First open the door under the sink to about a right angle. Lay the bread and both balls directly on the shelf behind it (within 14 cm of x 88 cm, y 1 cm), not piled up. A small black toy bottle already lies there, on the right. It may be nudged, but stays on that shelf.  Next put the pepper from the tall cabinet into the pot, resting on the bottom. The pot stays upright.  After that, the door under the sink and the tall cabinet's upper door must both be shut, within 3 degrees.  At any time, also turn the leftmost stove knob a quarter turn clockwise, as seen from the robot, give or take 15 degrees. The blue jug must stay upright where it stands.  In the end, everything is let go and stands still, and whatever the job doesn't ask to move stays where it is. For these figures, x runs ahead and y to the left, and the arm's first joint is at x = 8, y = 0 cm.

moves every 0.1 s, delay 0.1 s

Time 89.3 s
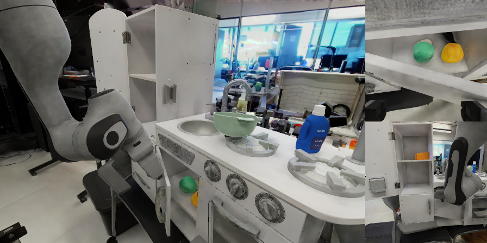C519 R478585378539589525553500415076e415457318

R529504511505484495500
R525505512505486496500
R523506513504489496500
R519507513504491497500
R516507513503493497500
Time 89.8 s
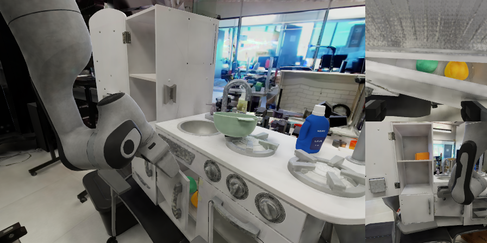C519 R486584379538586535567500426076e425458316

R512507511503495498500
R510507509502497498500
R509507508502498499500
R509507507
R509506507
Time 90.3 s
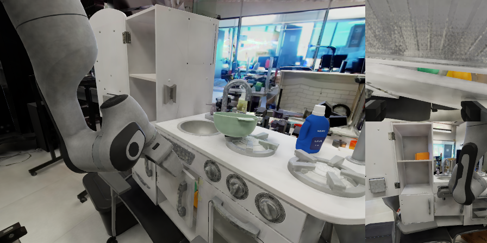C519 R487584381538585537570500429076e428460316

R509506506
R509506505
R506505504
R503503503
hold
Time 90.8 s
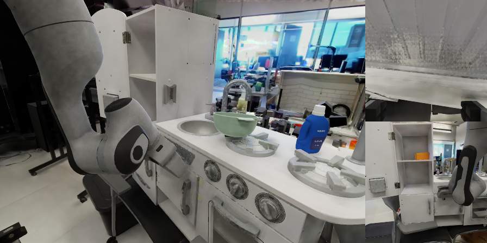C519 R489586382538584539571501429076e430462316

R498499501
R498498500
R499498499
R499498498
R499498498
R499498498
R499498498
R499498498
R499498498
R499498498
R499498498
R499498498
R499498498
R499498498
R499499499
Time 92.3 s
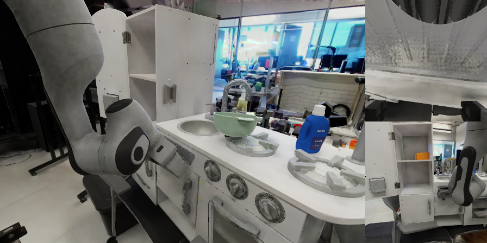C519 R489586383538584539571501430076e430462316

hold
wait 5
R494498495
R487497491
R473486490502502503500
R462475491503504505500
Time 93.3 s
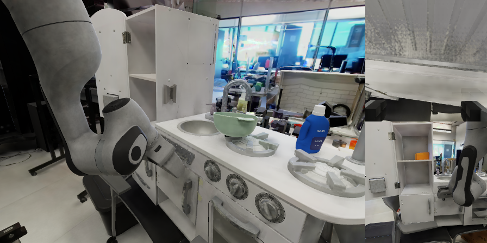C519 R487586381538584539572500430076e428460316

R454455503505507510500
R450439515507510513500
R452426527508511516500
R456419534507512518500
R461417539507511518500
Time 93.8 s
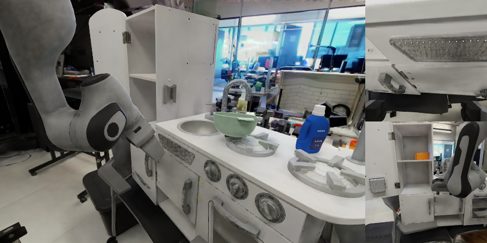C519 R470566389530584544565516426076e422445309

R464418540507511518500
R467420541508510517500
R469422543508509516500
R471422545509508515500
R472422547509507514500
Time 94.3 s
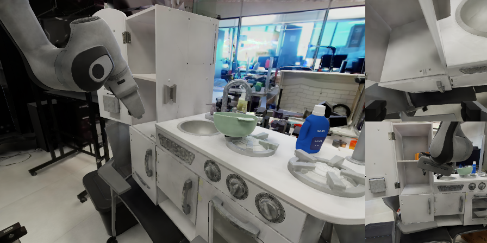C519 R457538403520584550554533423076e418429298

R473422548509506514500
R473422549509506514500
R475421549509506515500
R476420549509507515500
R478419550509507516500
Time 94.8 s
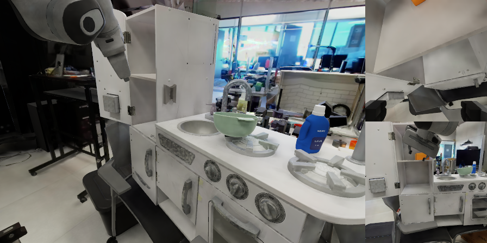C519 R443505421509579560542552426076e415423290

R479418551509508517500
R480421551509508518500
R481425551509508519500
R484434549508508519500
R487442548507507519500
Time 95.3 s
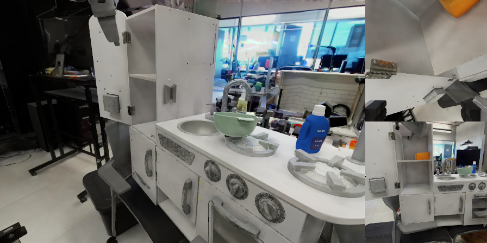C519 R435477434500573568527566430076e414422289

R491452548506507519500
R493457549506507518500
R494463550506507518500
R494466551505506518500
R494474549505505517500
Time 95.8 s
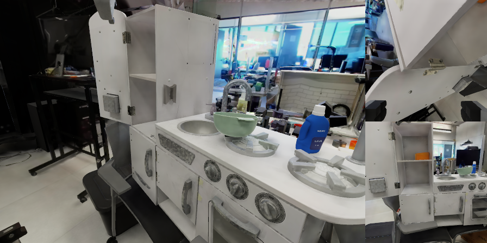C519 R430458447491567574507574433076e414427295

R496480547504505515500
R498491543504504512500
R500499539503503509500
R502502530502502506500
R504501522502502505500
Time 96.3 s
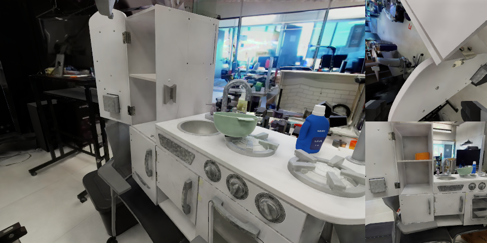C519 R426453458486563576495576435076e414436305

R505499515502502504500
R505497510501502503500
R505496508501502503500
R505497507501501503500
R506497506
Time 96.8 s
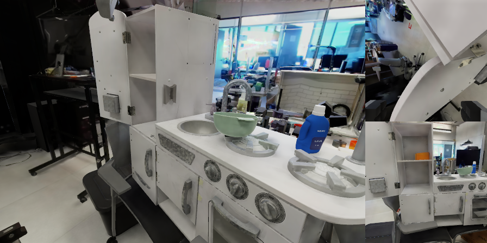C519 R426453461485563576493577436076e415440308

R506496505
R505495503
R503495501
R501496500
R499498499
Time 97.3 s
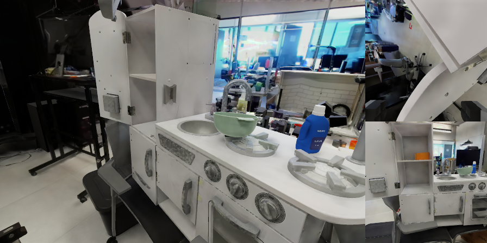C519 R428453463485562577492577437076e416443310

R498500499
R498501499
hold
hold
hold
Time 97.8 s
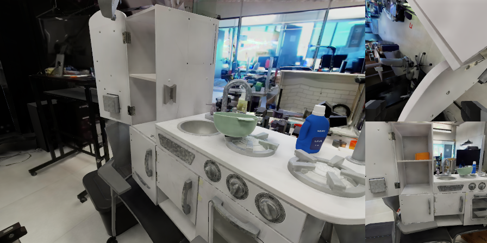C519 R427452463484561577491577437076e416443310

hold
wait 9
R500505502500501500500
R499511506501502499500
R498516511501501499500
R497519517500501499500
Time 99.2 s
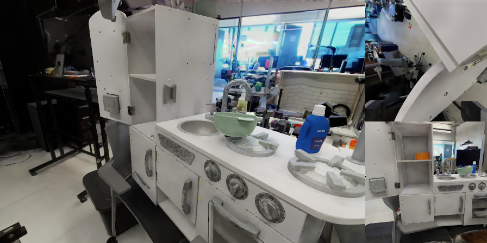C519 R427454463484562577491577436076e416444310

R496518518
R496515519
R496508515501500498500
R497503510500500497500
R496500504497499493500
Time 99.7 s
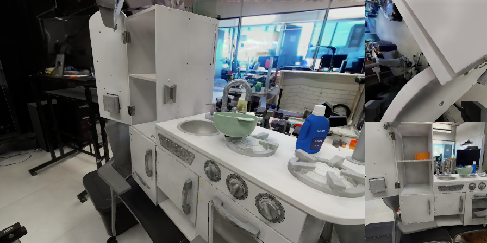C519 R427460466484562576491576436076e416448313

R496498499495499490500
R495496494492497486500
R494495489490496484500
R493495485488495484500
R493495482488494484500
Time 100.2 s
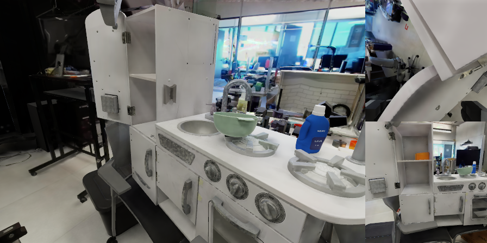C519 R427461464489569571503572430076e415448313

R493494481488493484500
R495494480488492484500
R496494479489490485500
R497494479489490486500
R498494479490489487500
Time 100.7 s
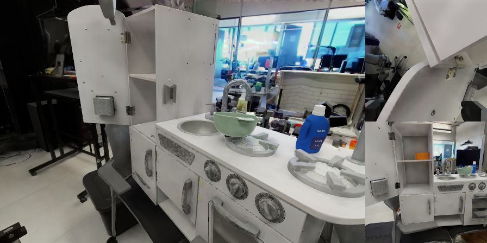C519 R426460458495580560521560423076e413445311

R499494478490489487500
R501494478491488488500
R502494478491488488500
R505494477492487489500
R507494477492487489500
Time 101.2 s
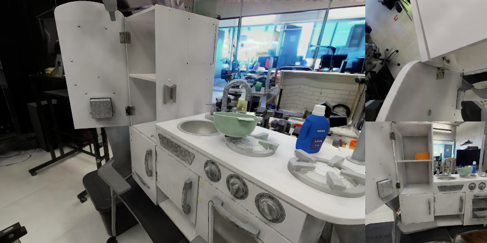C519 R426458452496586551539549422077e413442310

R510495477492486490500
R512495477492486490500
R514495478493485490500
R514495479493485490500
R515495479494484491500
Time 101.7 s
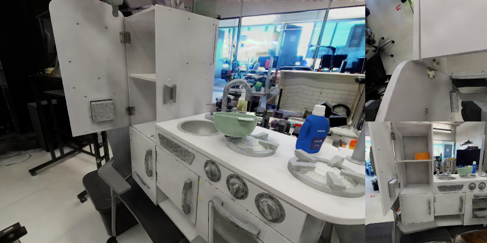C519 R429458446497589545557538427077e414439307

R516495480494484491500
R518495481494484491500
R519495481494484491500
R521496481494485491500
R522496481495485491500
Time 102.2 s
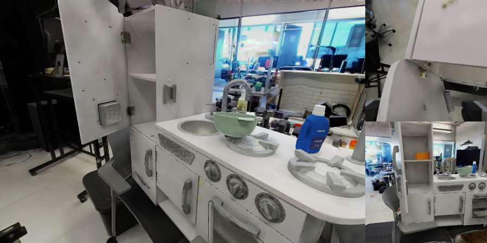C519 R434456441496592539573529439078e416438306

R524496482495485492500
R525496482496486492500
R527496481496487492500
R529496481496488492500
R531496481496489492500
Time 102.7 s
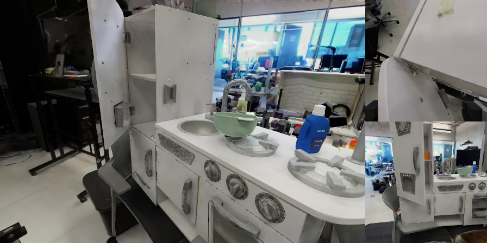C519 R442455436496593536586521454078e419436304

R533496481497489492500
R535496482497491493500
R537496483497493493500
R536496485498495494500
R534496487498496494500
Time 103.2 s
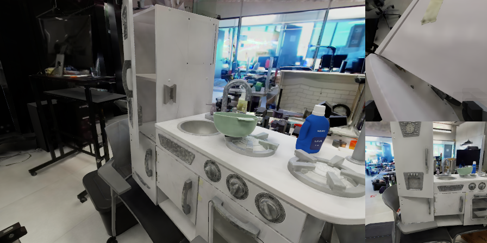C519 R451454432498594534592516463079e422435302

R528497489498497494500
R523497491498498495500
R515498494499499496500
R510498496499500496500
R507498497499500497500
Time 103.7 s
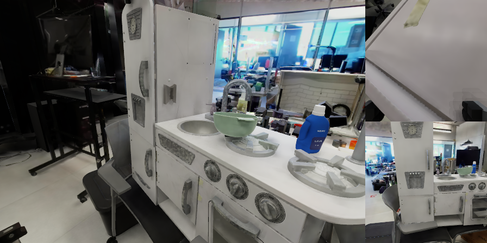C519 R459454429499594534593513467079e424435301

R506498497499500497500
R506498497499500497500
R506498497499500497500
R505498497499501497500
R504498498
R502499499
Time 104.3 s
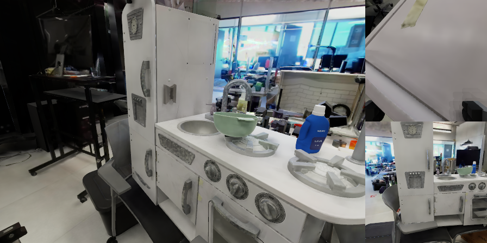C519 R460454429501594533594511467079e424435301

hold
hold
hold
hold
hold
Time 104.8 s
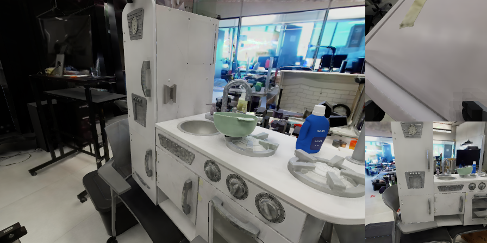C519 R461453429502594533594510466079e424435301

hold
R500493499500497499500
R500486497500495497500
R502482496501485492500
R502481496502477488500
R499482490502473486500
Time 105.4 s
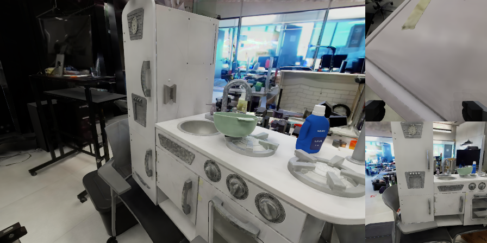C519 R462450428505594533596505473079e424434301

R497483486502472486500
R489483479502488495500
R481482472501504504500
R478484473500514510500
R477486475499520513500
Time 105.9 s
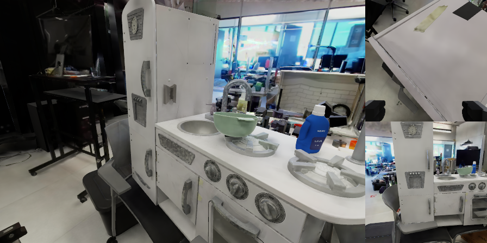C519 R462442422508593535599495489079e422428295

R479491480499520514500
R482495484499518513500
R486499491500512510500
R489502495500507508500
R490503498501503506500
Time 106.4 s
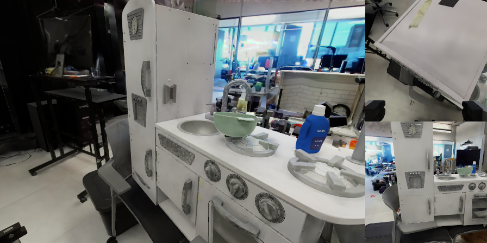C519 R458437415506595532595505468079e420423290

R490504499501502505500
R490503500501501505500
R490502500501501504500
R492501500501500503500
R495501500
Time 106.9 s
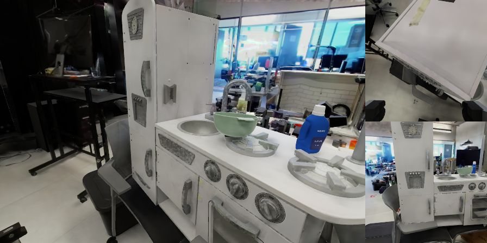C519 R456438415503595532594508466079e420423289

hold
hold
R501500502
R501500502
R501500502
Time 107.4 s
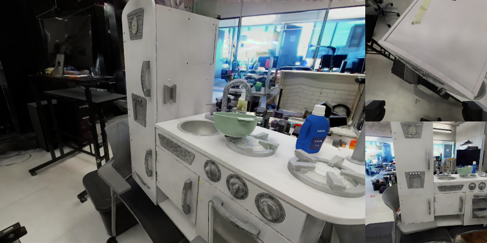C519 R455438415502595532594510466079e420422288

hold
hold
hold
hold
hold
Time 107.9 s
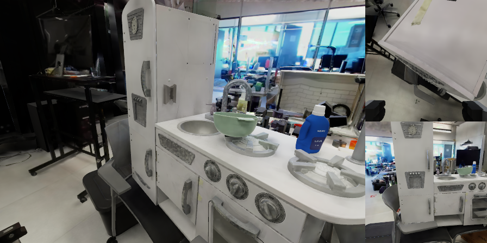C519 R455438415502595533594510466079e420422288

hold
hold
hold
hold
hold
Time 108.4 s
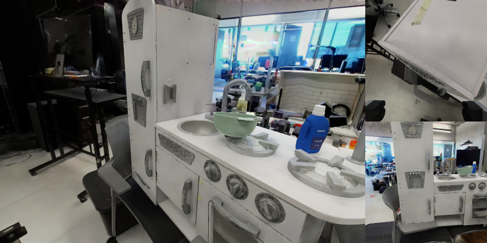C519 R455438415502595533594510466079e420422288

hold
hold
hold
hold
hold
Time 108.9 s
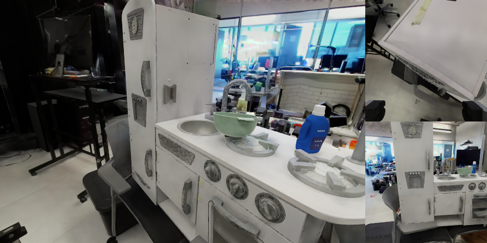C519 R455438415502595533594510466079e420422288

done
